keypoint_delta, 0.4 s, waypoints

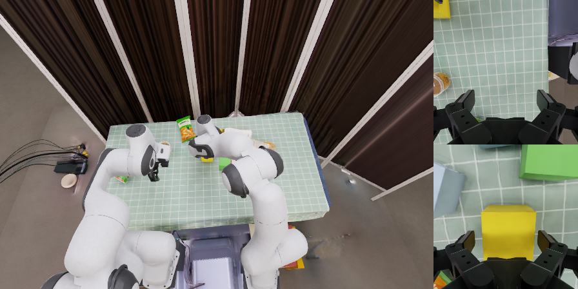R -72 1172 665, 0 100 1, -3 1 -100, 85. L -284 937 428, 1 100 -1, -3 -1 -100, 85. Camera 1246, -1 85 52, 100 1 0

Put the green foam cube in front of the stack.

R540454475499500498498498498
